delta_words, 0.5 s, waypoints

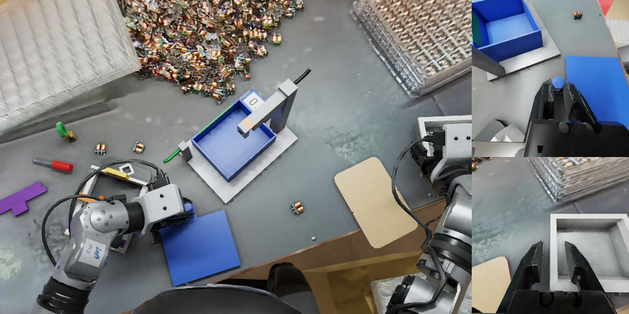R 356 688 228, -4 65 76, 100 0 5, 33. L -87 693 108, 71 66 23, 30 2 -95, 16. Camera 718, 0 96 28, 100 0 0

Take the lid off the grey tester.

R up 1 away 1 tipaway 0 close 33 L down 2 tipnear 1 open 18
